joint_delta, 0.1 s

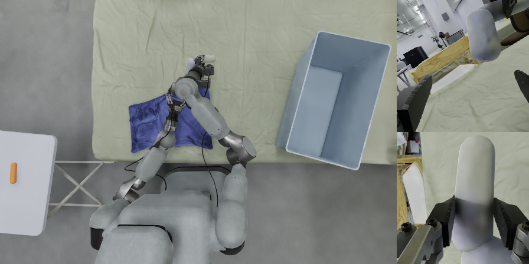R joints -17 80 -12 77 101 42 72, 714 -93 749, 68 -14 -72, -72 2 -69, 39. L joints 59 -77 4 -81 13 -11 -21, 592 35 705, 97 -25 5, -21 -88 -42, 81. Camera 296 -189 1820, 4 11 -99, 0 -99 -11

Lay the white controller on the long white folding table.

R500510500491497505494461 L473508536518488502470499
